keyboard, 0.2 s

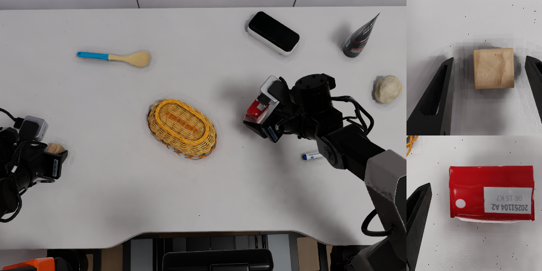R 123 839 320, -56 68 46, 63 -1 78, 81. L -339 890 239, 14 82 56, 97 0 -24, 50. Camera 909, 0 96 30, 100 0 0

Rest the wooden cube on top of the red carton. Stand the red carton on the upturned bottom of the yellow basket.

R> x1
